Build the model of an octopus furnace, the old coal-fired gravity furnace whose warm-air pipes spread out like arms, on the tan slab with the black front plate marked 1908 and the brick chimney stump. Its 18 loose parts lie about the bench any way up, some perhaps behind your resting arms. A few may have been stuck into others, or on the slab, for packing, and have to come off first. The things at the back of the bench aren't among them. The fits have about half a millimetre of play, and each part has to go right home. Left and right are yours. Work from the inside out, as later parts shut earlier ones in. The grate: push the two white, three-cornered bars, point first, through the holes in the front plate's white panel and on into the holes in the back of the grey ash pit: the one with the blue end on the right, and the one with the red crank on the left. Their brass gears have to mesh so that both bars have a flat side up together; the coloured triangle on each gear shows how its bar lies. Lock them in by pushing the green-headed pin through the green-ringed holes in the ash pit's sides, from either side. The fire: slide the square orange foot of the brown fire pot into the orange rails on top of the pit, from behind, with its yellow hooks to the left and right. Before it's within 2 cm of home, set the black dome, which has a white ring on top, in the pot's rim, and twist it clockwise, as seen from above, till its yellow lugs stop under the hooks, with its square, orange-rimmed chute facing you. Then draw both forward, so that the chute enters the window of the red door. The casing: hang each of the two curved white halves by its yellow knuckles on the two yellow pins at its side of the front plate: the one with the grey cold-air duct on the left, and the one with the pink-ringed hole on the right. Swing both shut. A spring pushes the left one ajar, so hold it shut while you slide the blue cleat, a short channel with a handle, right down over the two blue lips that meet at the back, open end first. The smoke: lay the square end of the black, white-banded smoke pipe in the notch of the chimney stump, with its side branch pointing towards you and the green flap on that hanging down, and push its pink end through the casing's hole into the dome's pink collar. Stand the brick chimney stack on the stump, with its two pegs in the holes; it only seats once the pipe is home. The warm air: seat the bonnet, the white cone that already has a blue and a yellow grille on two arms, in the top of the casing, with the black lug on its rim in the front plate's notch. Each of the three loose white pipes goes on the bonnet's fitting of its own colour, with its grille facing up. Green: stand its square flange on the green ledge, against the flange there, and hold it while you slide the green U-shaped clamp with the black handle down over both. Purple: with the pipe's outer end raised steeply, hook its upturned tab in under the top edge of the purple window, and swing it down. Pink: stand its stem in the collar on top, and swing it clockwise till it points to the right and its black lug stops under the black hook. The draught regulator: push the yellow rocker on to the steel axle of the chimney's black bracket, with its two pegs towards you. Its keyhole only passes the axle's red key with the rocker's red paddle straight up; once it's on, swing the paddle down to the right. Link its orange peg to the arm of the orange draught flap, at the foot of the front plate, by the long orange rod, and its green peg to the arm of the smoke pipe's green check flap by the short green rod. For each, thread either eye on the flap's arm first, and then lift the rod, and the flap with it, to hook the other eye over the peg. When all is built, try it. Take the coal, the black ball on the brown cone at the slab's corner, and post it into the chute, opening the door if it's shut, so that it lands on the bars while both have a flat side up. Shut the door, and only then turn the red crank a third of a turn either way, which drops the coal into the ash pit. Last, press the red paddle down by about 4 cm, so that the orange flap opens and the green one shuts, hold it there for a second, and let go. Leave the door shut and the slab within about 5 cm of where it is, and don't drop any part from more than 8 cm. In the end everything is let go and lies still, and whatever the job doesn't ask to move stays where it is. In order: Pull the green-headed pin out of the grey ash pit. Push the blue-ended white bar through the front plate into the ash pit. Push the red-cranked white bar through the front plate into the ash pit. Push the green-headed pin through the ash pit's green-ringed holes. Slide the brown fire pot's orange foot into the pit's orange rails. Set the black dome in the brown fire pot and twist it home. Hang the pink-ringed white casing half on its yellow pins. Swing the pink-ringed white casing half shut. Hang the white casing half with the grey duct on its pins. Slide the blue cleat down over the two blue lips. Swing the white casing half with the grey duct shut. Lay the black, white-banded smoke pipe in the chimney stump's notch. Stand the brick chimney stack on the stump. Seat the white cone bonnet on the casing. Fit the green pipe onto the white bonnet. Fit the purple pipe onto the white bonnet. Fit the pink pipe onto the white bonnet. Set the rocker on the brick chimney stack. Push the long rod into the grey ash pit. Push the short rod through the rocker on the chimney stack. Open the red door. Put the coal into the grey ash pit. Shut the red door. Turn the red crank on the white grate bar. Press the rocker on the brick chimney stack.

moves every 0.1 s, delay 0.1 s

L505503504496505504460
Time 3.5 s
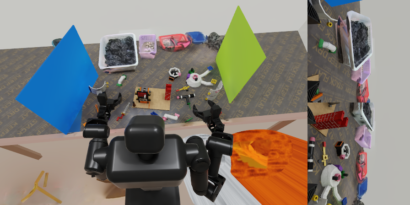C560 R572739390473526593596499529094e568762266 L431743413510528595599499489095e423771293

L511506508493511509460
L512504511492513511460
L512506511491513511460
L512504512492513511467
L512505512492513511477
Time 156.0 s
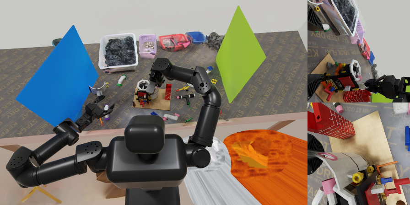C560 R507754431510597524408500538005e563668363 L428742396556523580576525440077e361694276

R500504499
R500505500
R500507500
R500508499
R500507499
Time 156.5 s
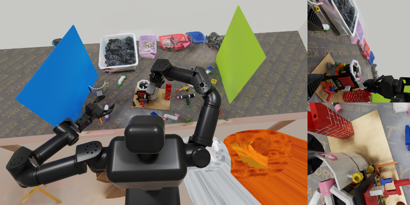C560 R507756431510597524408500538005e563669364 L428742396556523580576525440077e361694276

R500507499e503509503
R500506499e503510503
R500504499
R500502499
R500500500
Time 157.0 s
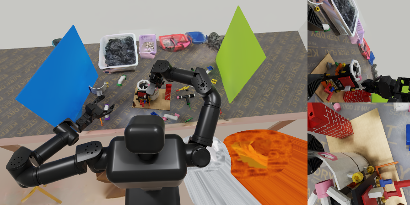C560 R507758431510596524407500538005e564671364 L428742396556523580576525440077e361694276

hold
hold
hold
R500500500500500500514
R500500500500500500510
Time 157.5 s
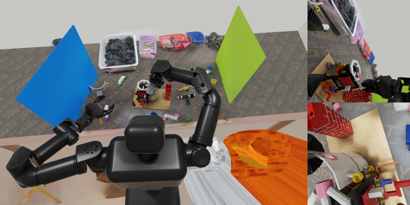C560 R507758431510597524407500538006e564671364 L428742396556523580576525440077e361694276

R500500500500500500508
hold
hold
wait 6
R499491497
R498481495
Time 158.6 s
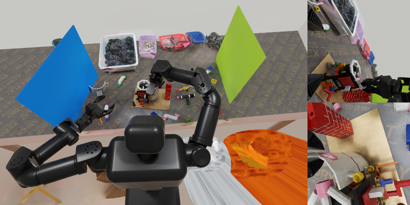C560 R507757430510597524407500538013e564671364 L428742396556523580576525440077e361694276

R498474495
R498474495
R499485497
R500495499
hold
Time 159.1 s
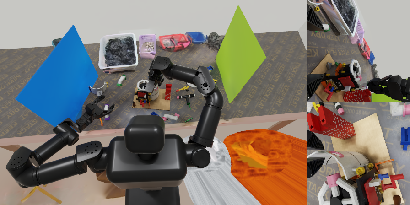C560 R506748428510596524407500538013e565666362 L428742396556523580576525440077e361694276

hold
hold
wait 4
R503499488502507504486
R505497476505513508486
R504496469505514510492
